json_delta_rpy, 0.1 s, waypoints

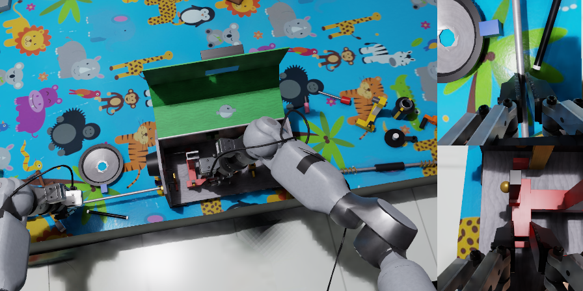R 501 60 275, -1 50 -86, 100 1 -1, 18. L 497 414 280, 17 -26 -95, -99 -2 -17, 8. Camera 105 84 1605, 35 -6 -93, -17 -99 0

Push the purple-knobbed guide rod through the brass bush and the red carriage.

{"right": {"position": {"x": -0.1, "y": 0.5, "z": 0.4}, "rotation": {"roll": -0.3, "pitch": -0.2, "yaw": 0.0}, "grip": 0.00}, "left": {"position": {"x": 0.1, "y": -14.5, "z": -0.9}, "rotation": {"roll": -0.4, "pitch": -0.1, "yaw": -0.8}, "grip": 0.00}}
